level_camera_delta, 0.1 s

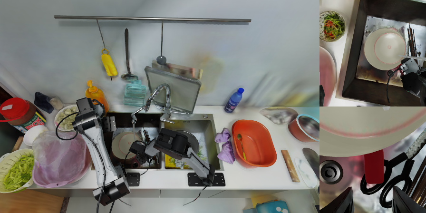R -93 1110 352, -20 96 21, 71 -1 71, 42. L -264 729 375, -8 92 39, 98 0 21, 98. Camera 1178, 2 83 56, 100 -2 0

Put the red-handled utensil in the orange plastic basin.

R494516508500498500501 L500500500500500500501
